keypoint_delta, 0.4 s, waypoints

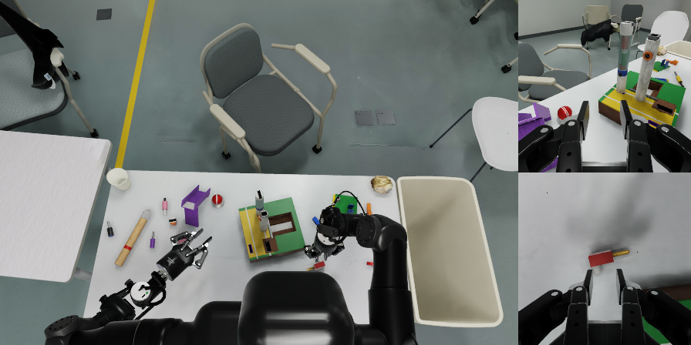R 212 1283 244, -1 97 -23, -99 -4 -13, 30. L -182 1169 293, 64 26 72, 75 0 -66, 38. Camera 1372, 0 91 41, 100 0 0

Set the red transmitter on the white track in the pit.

R492526497513500517527504497 L500501499504500496497500502
